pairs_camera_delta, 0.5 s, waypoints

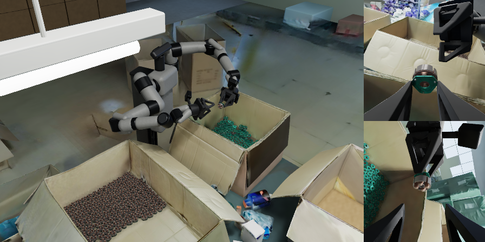R 144 -69 1607, 84 -14 53, 35 -62 -71, 47. L 211 -88 1664, -54 61 -59, -84 -44 31, 29. Base. Camera 2072, 0 -83 -56

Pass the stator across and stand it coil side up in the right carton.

R: position x=-1 y=+0 z=-1 rotation rx=+0.0 ry=+0.3 rz=-0.2 grip=+1 | L: position x=-6 y=+4 z=-7 rotation rx=-0.7 ry=-3.5 rz=+3.0 grip=-5 | base forward=+0 left=+0 turn_left=+0.0
